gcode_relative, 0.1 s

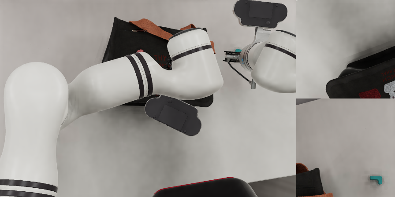R 406 -210 105, 33 -8 -94, -28 -96 -1, 10. L 365 -64 183, 24 -9 -97, 60 80 8, 22. Camera 100 59 1038, 26 -4 -97, -17 -99 0

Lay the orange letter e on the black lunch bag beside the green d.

T1 G91 G1 X0.7 Y-3.5 Z-5.8 A-0.4 B-0.4 C0.0 S9.5
T2 G91 G1 X6.5 Y3.5 Z0.3 A0.5 B0.0 C0.5 S0.0
